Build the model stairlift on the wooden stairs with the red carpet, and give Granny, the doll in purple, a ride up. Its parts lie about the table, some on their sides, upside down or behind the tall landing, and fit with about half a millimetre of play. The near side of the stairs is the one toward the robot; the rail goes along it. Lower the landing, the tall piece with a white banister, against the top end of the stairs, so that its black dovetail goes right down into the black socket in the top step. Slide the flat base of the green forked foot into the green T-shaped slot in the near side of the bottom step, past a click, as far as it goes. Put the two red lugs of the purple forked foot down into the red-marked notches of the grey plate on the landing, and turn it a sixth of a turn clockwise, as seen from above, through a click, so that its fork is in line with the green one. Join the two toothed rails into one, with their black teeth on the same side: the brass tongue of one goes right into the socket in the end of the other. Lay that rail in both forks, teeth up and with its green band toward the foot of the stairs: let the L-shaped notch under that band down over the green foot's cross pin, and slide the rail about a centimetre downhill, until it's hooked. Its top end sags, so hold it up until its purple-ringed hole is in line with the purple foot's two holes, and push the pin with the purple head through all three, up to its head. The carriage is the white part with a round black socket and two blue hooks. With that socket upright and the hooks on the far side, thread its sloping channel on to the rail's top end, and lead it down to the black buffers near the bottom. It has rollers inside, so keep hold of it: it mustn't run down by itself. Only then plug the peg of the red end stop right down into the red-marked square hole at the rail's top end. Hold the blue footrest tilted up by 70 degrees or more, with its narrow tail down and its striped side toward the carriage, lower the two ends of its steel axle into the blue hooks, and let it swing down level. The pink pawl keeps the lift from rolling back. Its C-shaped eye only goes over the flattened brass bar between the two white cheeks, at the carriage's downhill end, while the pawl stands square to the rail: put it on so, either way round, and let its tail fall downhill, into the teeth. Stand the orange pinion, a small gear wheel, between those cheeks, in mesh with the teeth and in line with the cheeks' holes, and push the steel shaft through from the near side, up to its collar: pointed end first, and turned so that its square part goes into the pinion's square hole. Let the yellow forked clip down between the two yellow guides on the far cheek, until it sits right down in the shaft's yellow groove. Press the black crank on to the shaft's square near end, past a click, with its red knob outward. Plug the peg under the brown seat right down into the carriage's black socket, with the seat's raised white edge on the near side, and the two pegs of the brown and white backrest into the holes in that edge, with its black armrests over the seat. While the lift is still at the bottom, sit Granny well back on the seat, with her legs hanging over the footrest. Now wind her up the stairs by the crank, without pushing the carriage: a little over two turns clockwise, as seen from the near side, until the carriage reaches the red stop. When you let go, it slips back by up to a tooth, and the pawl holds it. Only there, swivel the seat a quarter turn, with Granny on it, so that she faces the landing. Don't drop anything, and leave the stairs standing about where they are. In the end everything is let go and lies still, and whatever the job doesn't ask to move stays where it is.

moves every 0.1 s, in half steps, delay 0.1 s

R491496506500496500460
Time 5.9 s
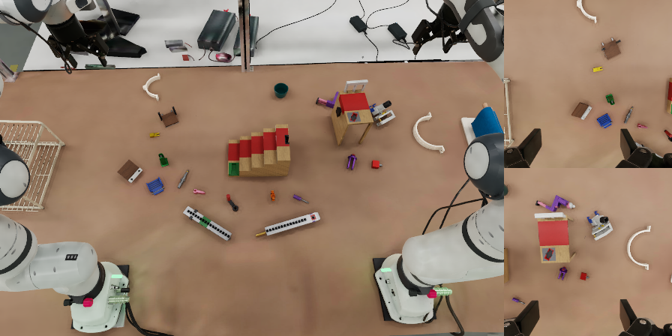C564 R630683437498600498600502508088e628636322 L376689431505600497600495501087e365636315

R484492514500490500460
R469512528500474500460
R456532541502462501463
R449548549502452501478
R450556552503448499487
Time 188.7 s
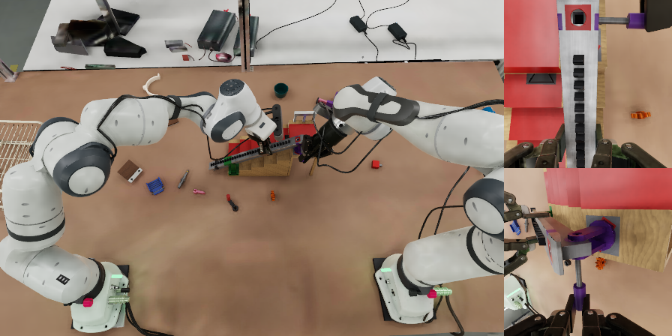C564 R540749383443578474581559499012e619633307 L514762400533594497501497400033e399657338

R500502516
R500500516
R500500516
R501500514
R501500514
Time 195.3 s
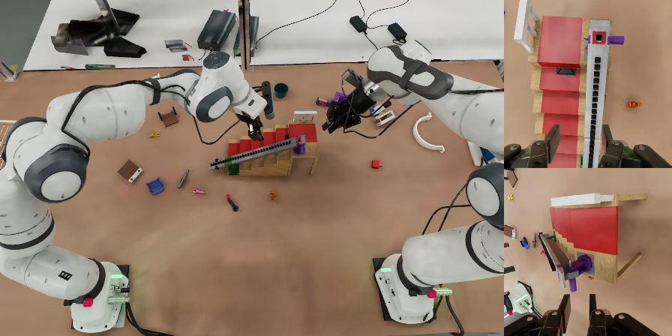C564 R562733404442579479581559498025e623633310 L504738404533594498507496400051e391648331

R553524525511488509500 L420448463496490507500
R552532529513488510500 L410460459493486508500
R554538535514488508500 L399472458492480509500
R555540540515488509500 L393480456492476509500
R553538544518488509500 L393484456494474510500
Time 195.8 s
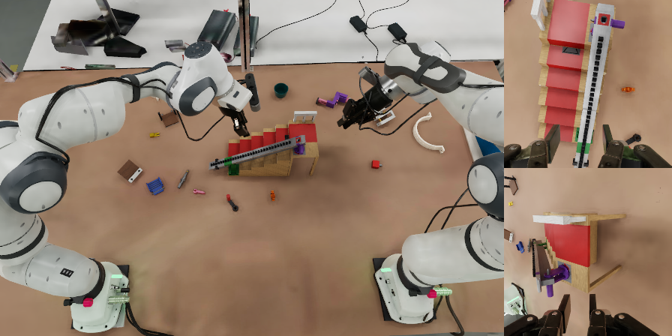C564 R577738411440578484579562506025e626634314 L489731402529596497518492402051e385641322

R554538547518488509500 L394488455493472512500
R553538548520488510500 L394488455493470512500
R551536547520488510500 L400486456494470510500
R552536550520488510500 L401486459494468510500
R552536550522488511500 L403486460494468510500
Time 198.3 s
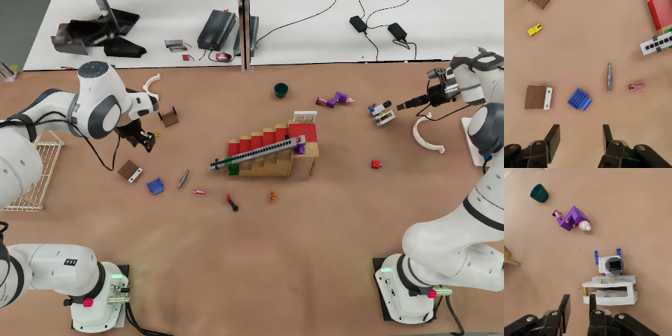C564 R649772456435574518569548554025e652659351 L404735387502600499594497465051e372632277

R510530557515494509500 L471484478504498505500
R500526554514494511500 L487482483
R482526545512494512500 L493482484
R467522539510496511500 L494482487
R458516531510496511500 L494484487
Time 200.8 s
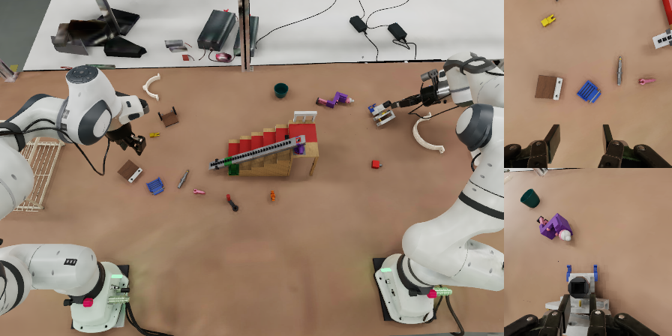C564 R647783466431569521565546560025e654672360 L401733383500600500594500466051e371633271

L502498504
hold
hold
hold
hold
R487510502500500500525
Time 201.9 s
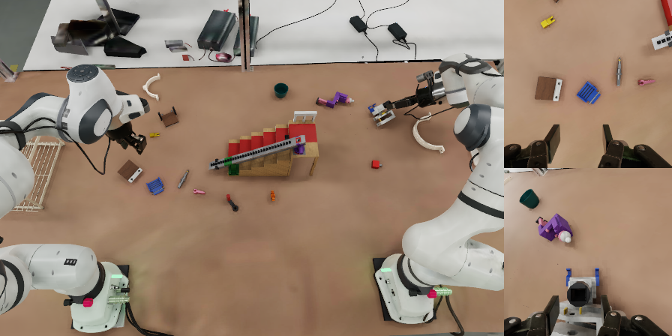C564 R643786467430569521565547560049e654673361 L401733384500600500594500466051e371633271

R475524506
R480518506
R482516506
R483514508
R483516508
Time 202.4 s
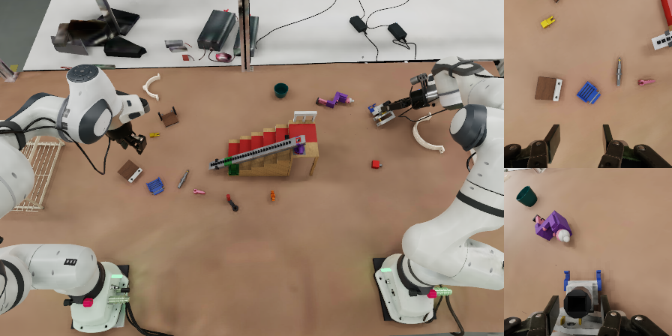C564 R639790468430569521565548560049e653675362 L401733384500600500594500466051e371633271

R484514507
R486512508
R489512507
R490508508
R491506506
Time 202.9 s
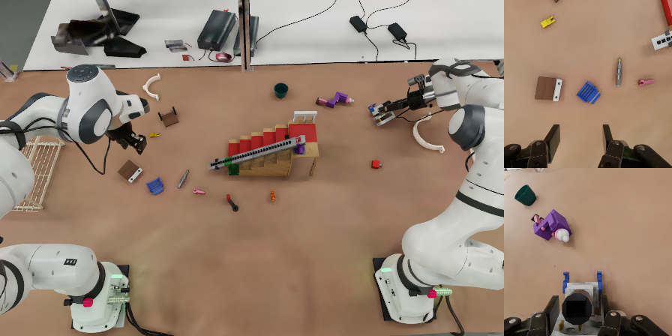C564 R638791468430569521565548560049e652676363 L401733384500600500594500466051e371633271

R493504508
R493504508
R493504508
R494504506
R495504504
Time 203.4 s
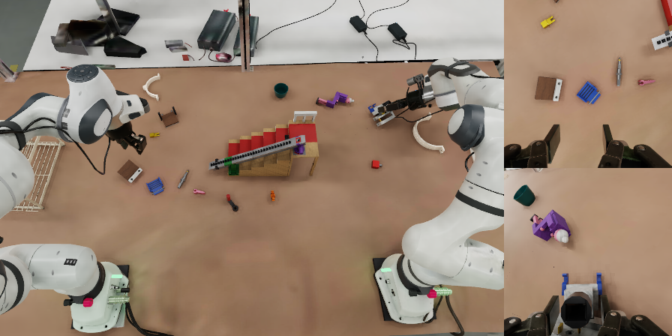C564 R637792469431569521565547560049e652676363 L401733384500600500594500466051e371633271

hold
hold
hold
hold
hold
R501500498500500500460
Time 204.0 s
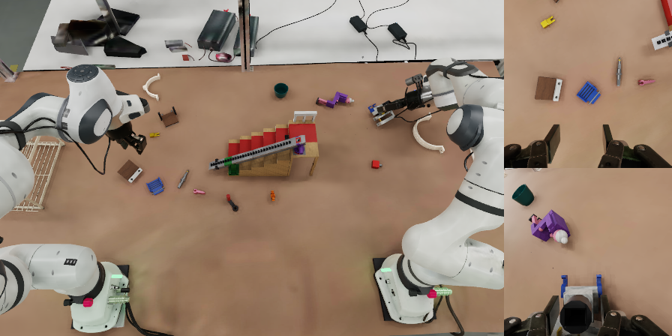C564 R637792469431569521565547560049e651676363 L401733384500600500594500466051e371633271

R501500498500500500460
R501500498500500500460
R501500498500500500467
R502502497500500500472
R502500497500500500472
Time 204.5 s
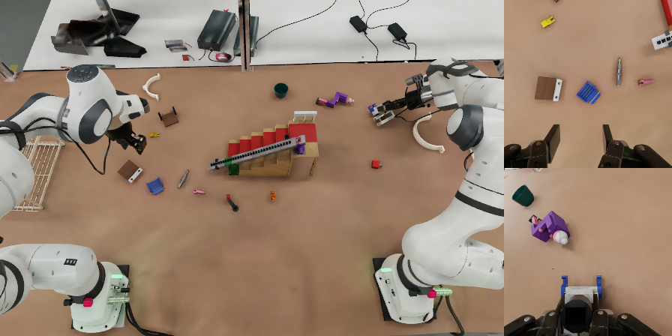C564 R637792469431569522565547560029e651676363 L401733384500600500594500466051e371633271

R502500497500500500472
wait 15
R499494497
R499490497
R499480497
R498472496
R498460496
R498450496
R495440497
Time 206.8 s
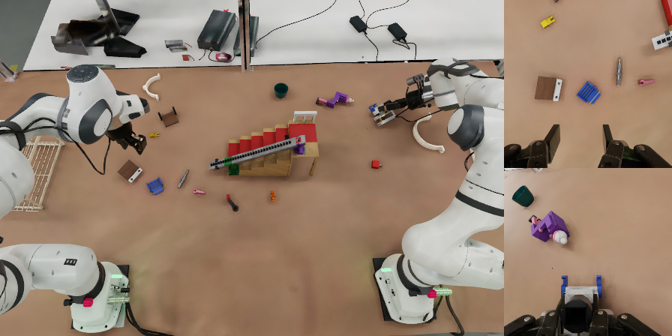C564 R637791469431569522566546560029e652675363 L401733384500600500594500466051e371633271

R493434496
R484426488497500498490
R476420478495502497490
R450416458491506492490
R427414444488508488490
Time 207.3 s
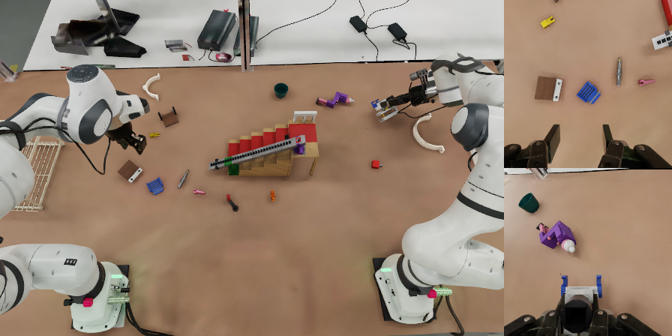C564 R637782468432569523566545560029e649668359 L401733384500600500594500466051e371633271

R413418435489512484490
R410422432490514482490
R413426431490514482490
R439442447492512486490
R444444450492514486490
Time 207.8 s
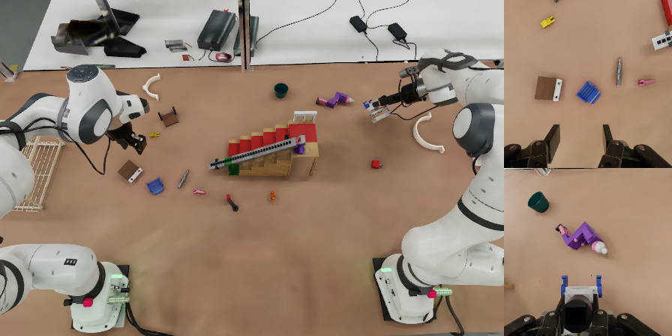C564 R622772459440576523574542553029e640654349 L401733384500600500594500466051e371633271

R446446451492516486490
R436442447492516483490
R446448458494512487490
R444442454493512484490
R443440451494516482490
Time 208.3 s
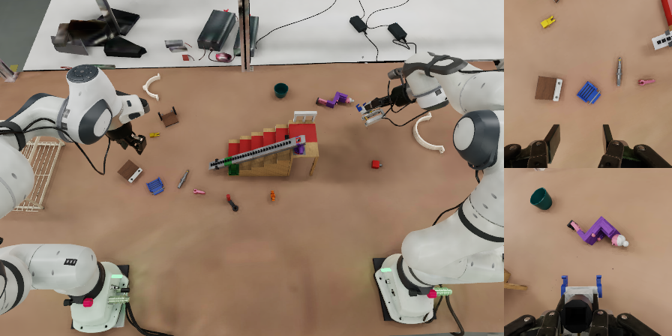C564 R613766451447581525580538545029e632645339 L401733384500600500594500466051e371633271

R436436447494518480490
R446444458496514484490
R443440456496514484490
R442438453496516484490
R437434450495518481490
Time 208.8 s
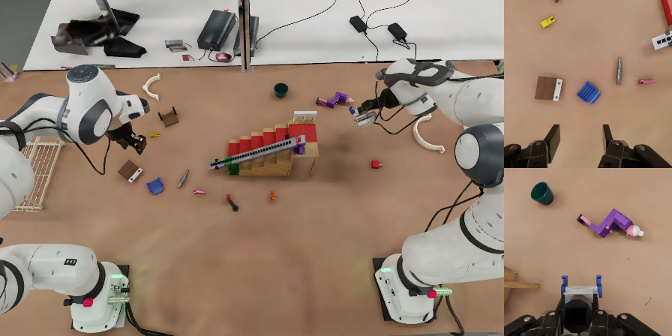C564 R604761444457587525587532537029e627639329 L401733384500600500594500466051e371633271

R448442462499514486490
R442438460499516486490
R442436458499518486490
R435434453499520483490
R445440464501514487490
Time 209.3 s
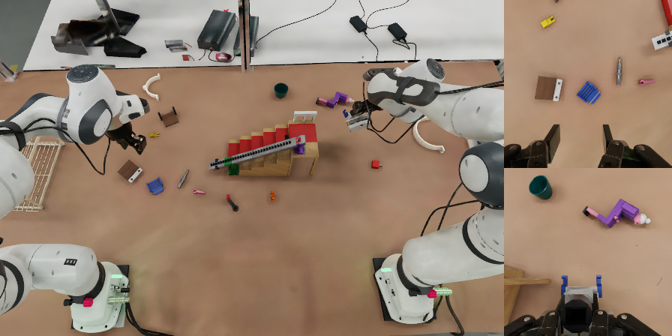C564 R594755436469592525593524528029e624635319 L401733384500600500594500466051e371633271

R442438460503514488490
R443436459502516485490
R438432455501520482490
R446440465503516488490
R442438460502516489490
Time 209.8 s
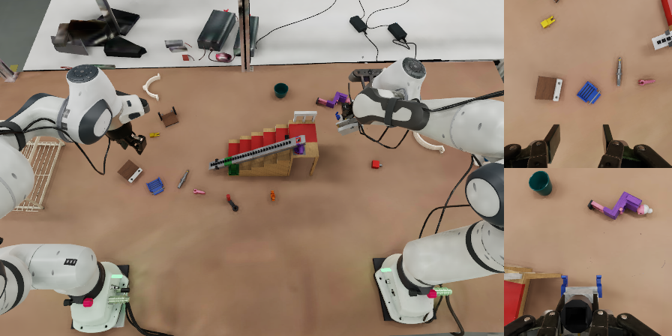C564 R584748428480595526597515519029e622633309 L401733384500600500594500466051e371633271

R444436457503516488490
R439432451502518485490
R450440463502514489490
R447438461502514489490
R447436461503514488490
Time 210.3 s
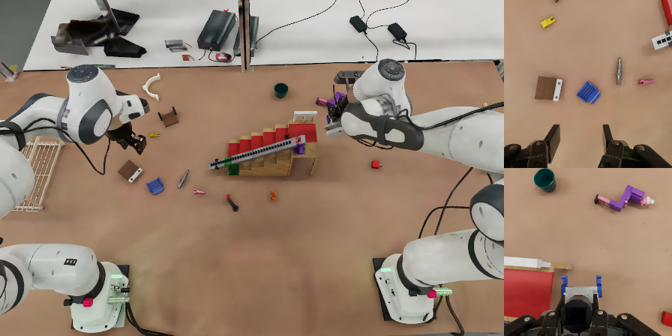C564 R573741419490596526599508510029e620632301 L401733384500600500594500466051e371633271

R447436463503514488490
R441434466505514489490
R443436475506512490490
R449442481505512491490
R462450489504508493490
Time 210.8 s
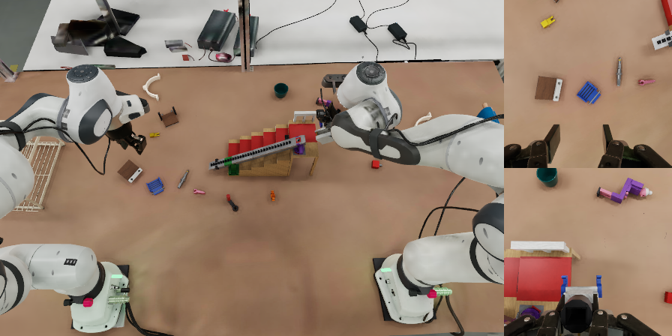C564 R563736412497596526600502504029e619632296 L401733384500600500594500466051e371633271

R467458496505508496490
R468464502505506496490
R469466505505506496490
R467468504505506496490
R468470506504504498490
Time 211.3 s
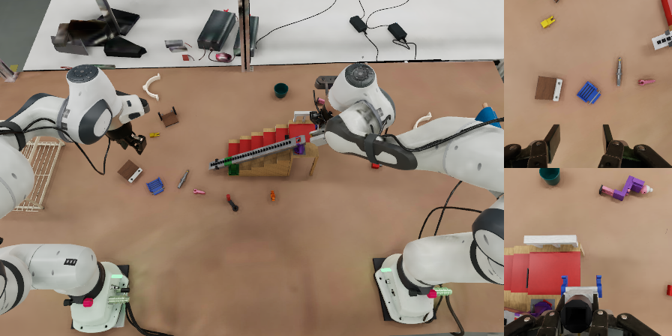C564 R560735409499596527600500502029e618632295 L401733384500600500594500466051e371633271

R469474509504504498490
R469478512
R467480513
R470480515
R472478516
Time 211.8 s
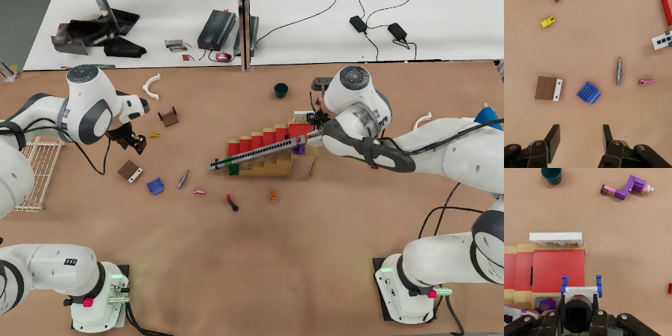C564 R557736408500596527600499502029e618632295 L401733384500600500594500466051e371633271

R475478518
R477476519
R477476519
R477476519
R479480515
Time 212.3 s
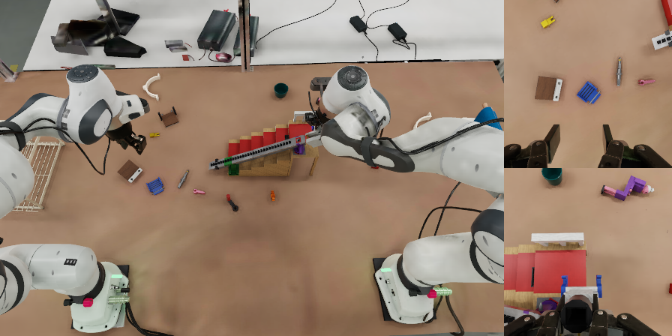C564 R556735409501596528600499501029e618632296 L401733384500600500594500466051e371633271

R485486510
R494494506
hold
R504500500
R505500499
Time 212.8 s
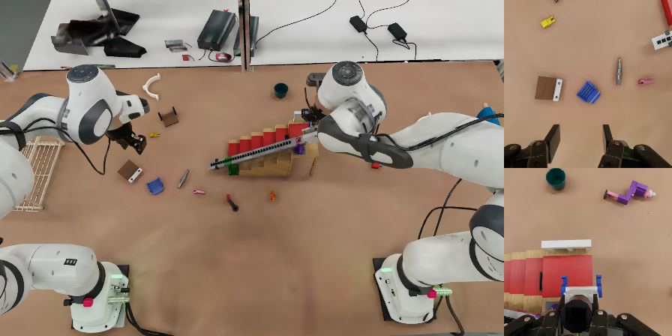C564 R554733410501596528600499501029e617632298 L401733384500600500594500466051e371633271

R505500499
hold
hold
hold
hold
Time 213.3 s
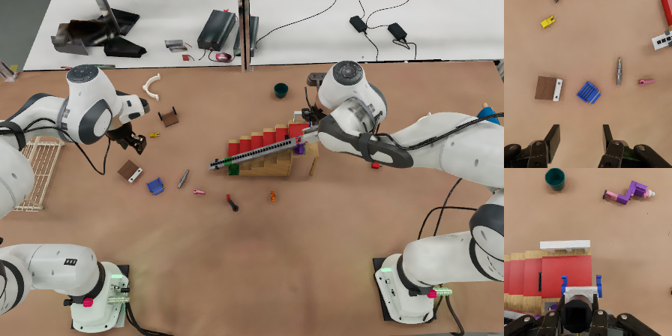C564 R554733411501596528600499500029e618632298 L401733384500600500594500466051e371633271

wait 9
R497500501
R492506502502498501490
R492506502
R489508503
R486510503
R486508503
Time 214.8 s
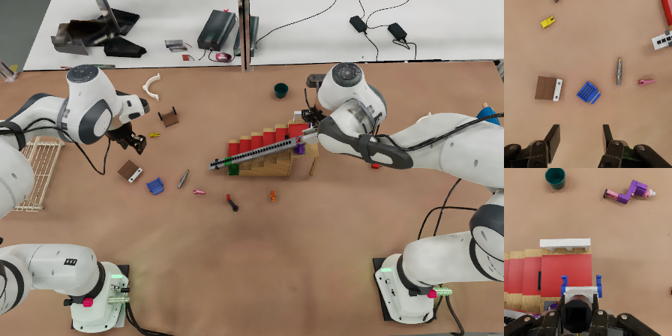C564 R554734410501596528600498501029e618632298 L401733384500600500594500466051e371633271

R488508504
R488508504
R490506505
R490506505
R490506505
R490508505
R491508504
R492508502
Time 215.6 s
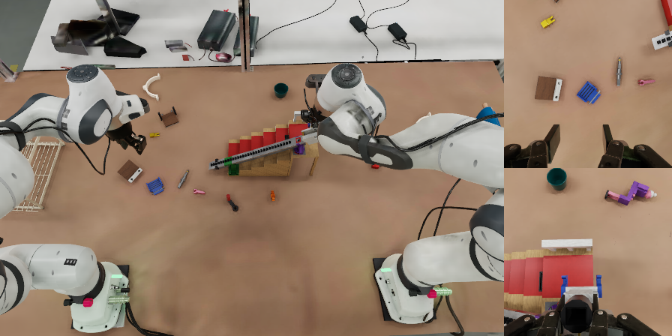C564 R553734410501596529600499501029e617632298 L401733384500600500594500466051e371633271

R493504503
R498500503
R500496504
R500496504
R500494504
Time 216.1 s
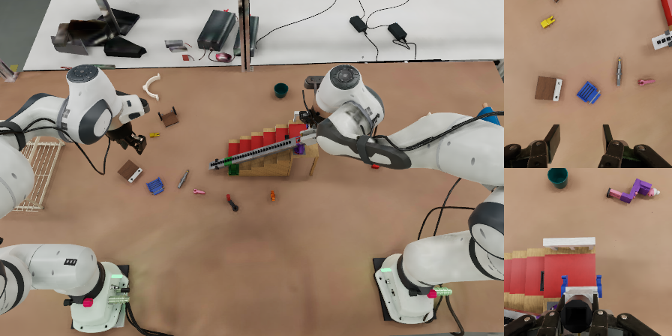C564 R552735410500596528600499501029e617632299 L401733384500600500594500466051e371633271

R500496504
R501496503
hold
hold
hold
hold
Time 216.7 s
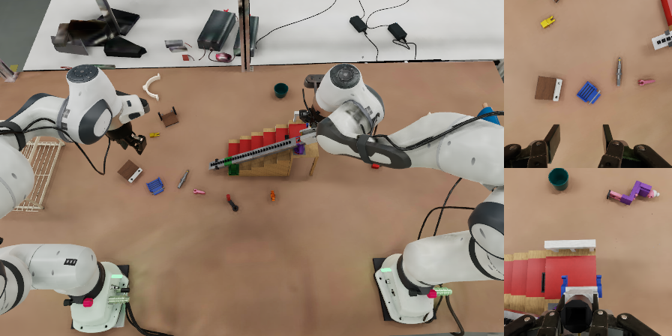C564 R552735411500596529600499501029e617632299 L401733384500600500594500466051e371633271

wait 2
R498502499
hold
R497502501
R497502501
R496504500
R496504500
R494504499
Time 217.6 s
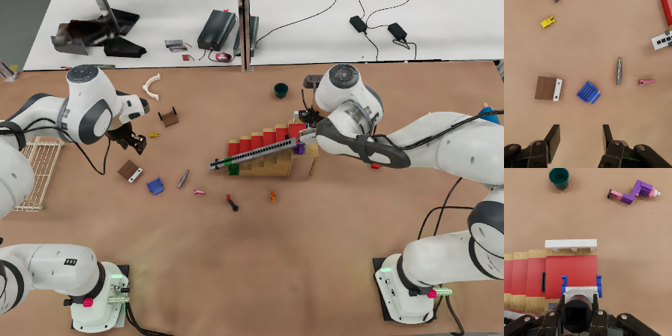C564 R552735411500596528600499502029e617632300 L401733384500600500594500466051e371633271

R491504499
R490506501
R487506502
R486508501
R485508502
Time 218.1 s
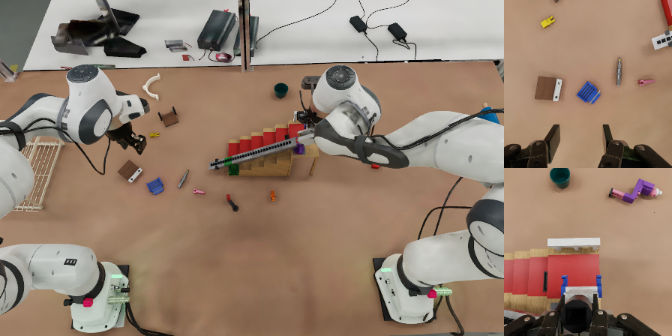C564 R550736410501596528600499501029e617633301 L401733384500600500594500466051e371633271

R485508502
R483508501
R483510501
R483510501
R484510500
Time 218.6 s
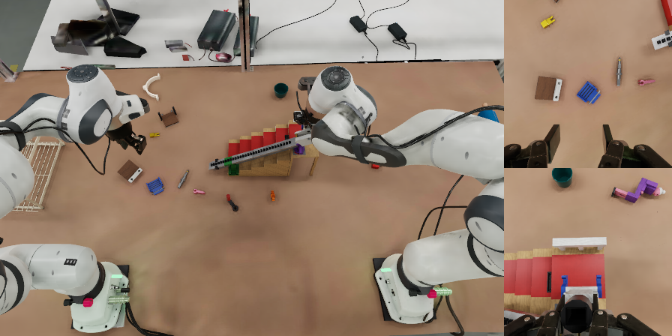C564 R548737411501596528600499501029e616633303 L401733384500600500594500466051e371633271

R487508499
R491506499
R493504500
R496504500
R496502500
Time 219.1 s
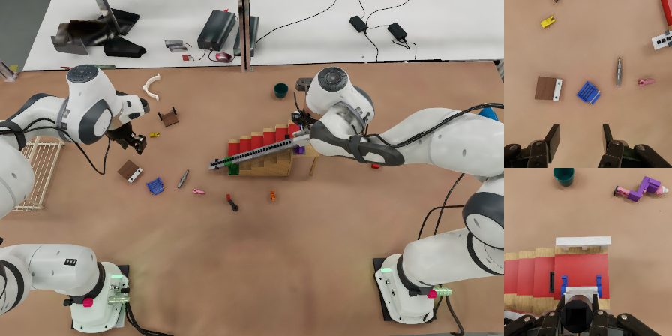C564 R546738411501596528600499501029e616633304 L401733384500600500594500466051e371633271

R496502500
R497502501
hold
hold
hold
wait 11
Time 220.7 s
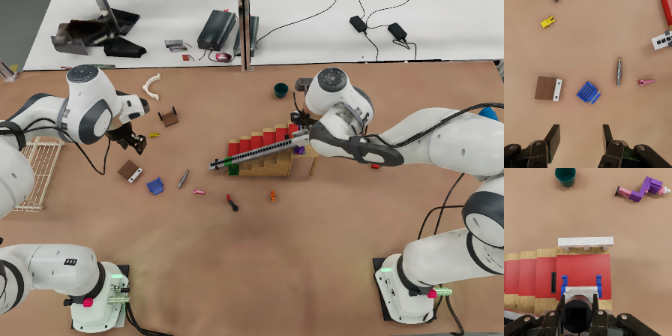C564 R546738411500596528600499501029e616633305 L401733384500600500594500466051e371633271

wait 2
R491506499498500499490
R480512497496500500490
R469520497
R458526500
R448532501
R440538503
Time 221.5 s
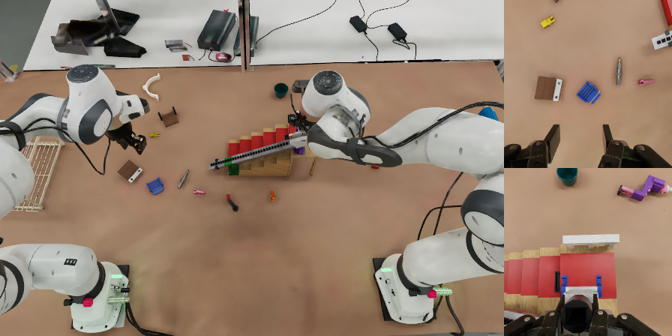C564 R542740410501596529600499501029e615634308 L401733384500600500594500466051e371633271

R431542502
R425546501493500500490
R416550500493500500490
R410554502493500500490
R406558501493500500490
